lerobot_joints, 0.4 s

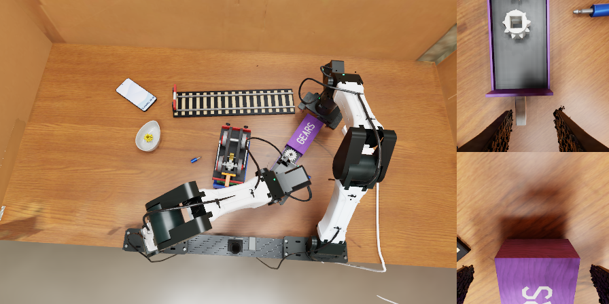R joints -2 128 105 -62 1 31, 452 -273 54, 7 -2 -100, -55 -83 -2, 93. L joints -66 112 74 -35 -9 -31, 196 -124 57, 26 -22 -94, -56 -83 4, 32. Camera 28 31 901, 31 1 -95, 5 -100 1
{"right_j1.pos": -1.6, "right_j2.pos": 128.3, "right_j3.pos": 104.8, "right_j4.pos": -61.6, "right_j5.pos": 0.7, "right_j6.pos": 31.5, "right_grip.pos": 99, "left_j1.pos": -65.6, "left_j2.pos": 111.6, "left_j3.pos": 74.4, "left_j4.pos": -34.6, "left_j5.pos": -8.6, "left_j6.pos": -30.7, "left_grip.pos": 34}

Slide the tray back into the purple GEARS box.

{"right_j1.pos": -1.6, "right_j2.pos": 129.3, "right_j3.pos": 101.6, "right_j4.pos": -60.0, "right_j5.pos": 0.6, "right_j6.pos": 30.4, "right_grip.pos": 100, "left_j1.pos": -65.1, "left_j2.pos": 113.9, "left_j3.pos": 72.5, "left_j4.pos": -33.0, "left_j5.pos": -9.4, "left_j6.pos": -31.1, "left_grip.pos": 36}
